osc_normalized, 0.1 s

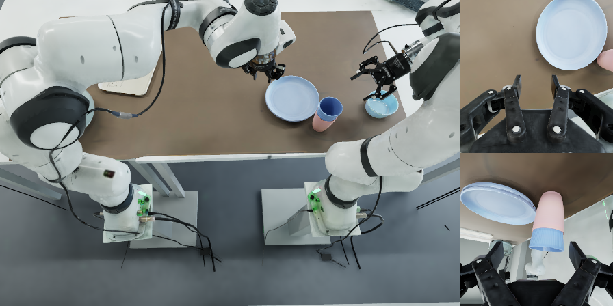R 325 -470 157, -21 77 -60, -93 -35 -12, 88. L 323 -119 234, 22 -14 -97, -33 -94 6, 47. Camera -251 -1 930, 40 0 -92, -2 -100 0

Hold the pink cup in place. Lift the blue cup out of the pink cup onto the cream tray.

[-0.032, -0.005, -0.030, 0.028, 0.027, -0.042, -0.99, -0.025, -0.081, -0.017, 0.001, -0.015, -0.010, -0.04]
